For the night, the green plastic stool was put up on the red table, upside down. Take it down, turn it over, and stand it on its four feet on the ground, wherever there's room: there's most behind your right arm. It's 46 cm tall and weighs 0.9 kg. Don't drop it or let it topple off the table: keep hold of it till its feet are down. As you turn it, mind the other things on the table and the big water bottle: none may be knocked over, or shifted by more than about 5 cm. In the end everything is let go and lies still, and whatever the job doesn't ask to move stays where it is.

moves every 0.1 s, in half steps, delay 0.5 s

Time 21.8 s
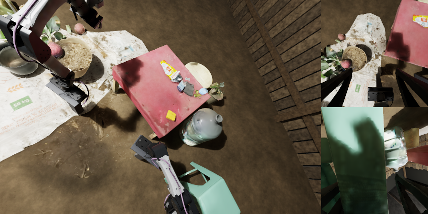C561 R632764222571525566439476575088 L455649423525588541584501446090

R451468432494532485500
R458464434492528486500
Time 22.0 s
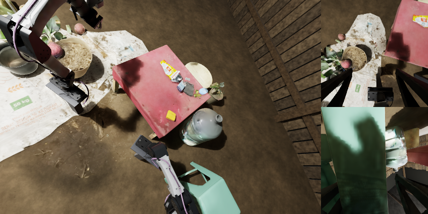C561 R632763222572523565439478576088 L455649423525588541584501446090

R480470455491518487500
R486472466492516489500
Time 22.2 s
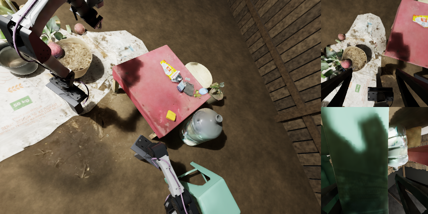C561 R631762222575521563441477577088 L455649423525588541584501446090

R486476470495514489500
R485478469493514490500
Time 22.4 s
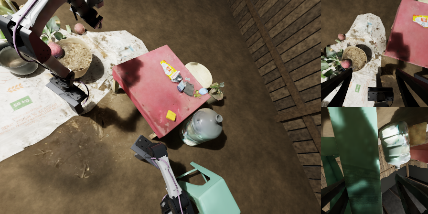C561 R625761217580520557448477582088 L455649423525588541584501446090

R486480466492516489500
R487480468492514489500
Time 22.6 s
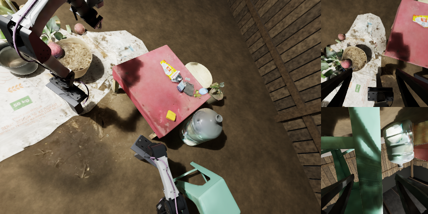C561 R622760213583520552452479585088 L455649423525588541584501446090

R490480473492512489500
R493480473493512490500
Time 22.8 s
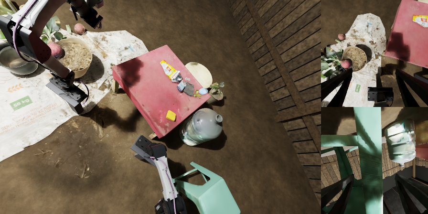C561 R621759212584519551453478586088 L455649423525588541584501446090

R493480473491512491500
R493480473491512491500
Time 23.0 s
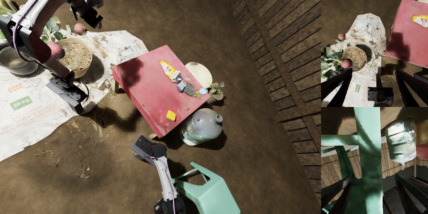C561 R619758211585519549456478587088 L455649423525588541584501446090

R497482475491510491500
R501486477490508490500
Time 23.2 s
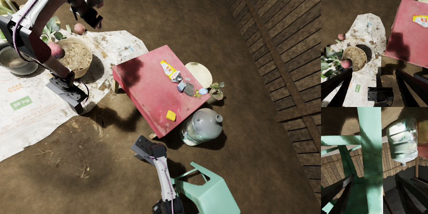C561 R617758210586519547457478588088 L455649423525588541584501446090

R503488480491506491500
R504488482491506491500
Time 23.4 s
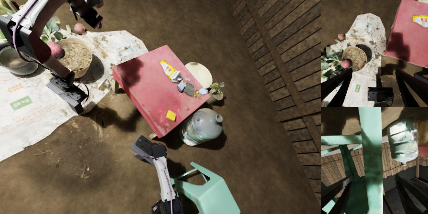C561 R616758209587519546458478588088 L455649423525588541584501446090

R504488482493506490500
R504488485493506490500
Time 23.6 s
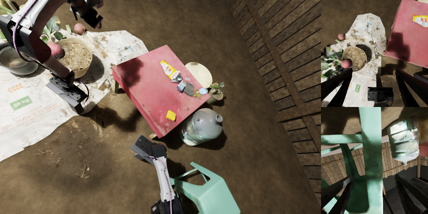C561 R616757208587519545459478589088 L455649423525588541584501446090

R504488485494506492500
R501492492497506495500
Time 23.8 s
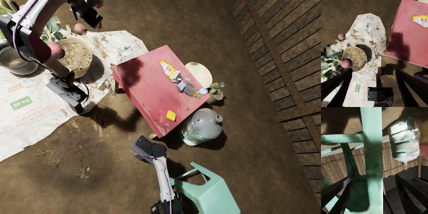C561 R616757208588519544460479589088 L455649423525588541584501446090

R502496496
hold
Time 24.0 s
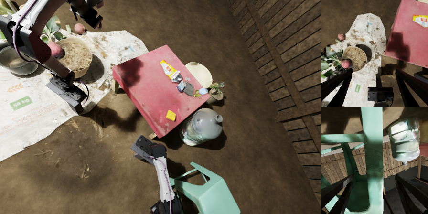C561 R616757208588519544460479589088 L455649423525588541584501446090

R502500496
hold
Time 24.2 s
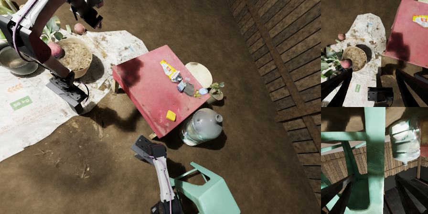C561 R616756206589518543460482590088 L455649423525588541584501446090

hold
hold
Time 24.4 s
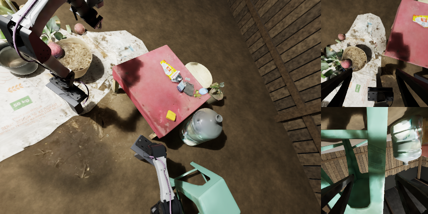C561 R616756206589517542461481590088 L455649423525588541584501446090

hold
hold
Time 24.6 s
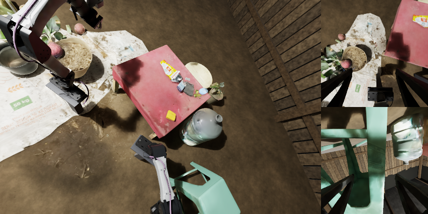C561 R616755206590517541462482591088 L455649423525588541584501446090

hold
hold
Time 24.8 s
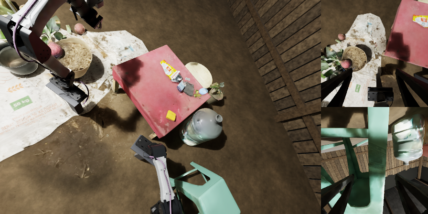C561 R616755206590517541462484591088 L455649423525588541584501446090

hold
hold
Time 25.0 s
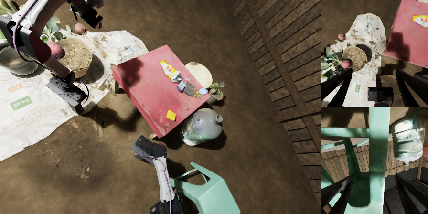C561 R616755206590517541462484591088 L455649423525588541584501446090

hold
hold
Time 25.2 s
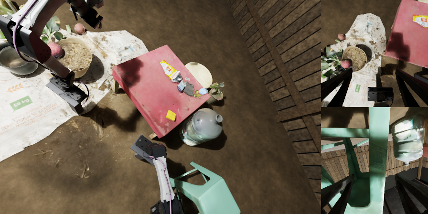C561 R616755206590517541462484591088 L455649423525588541584501446090

hold
hold
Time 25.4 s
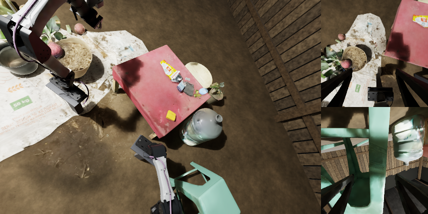C561 R616755206590517541462483591088 L455649423525588541584501446090

hold
hold
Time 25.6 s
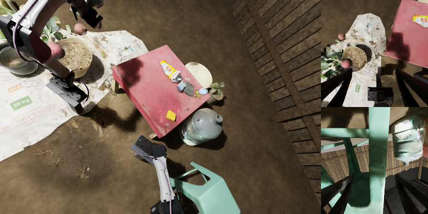C561 R616755206590517541462483591088 L455649423525588541584501446090

hold
hold
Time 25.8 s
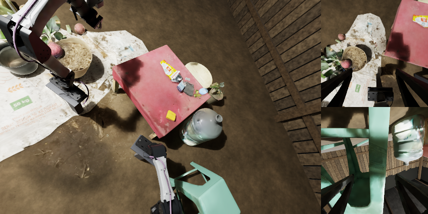C561 R616755206590517541462483591088 L455649423525588541584501446090

done
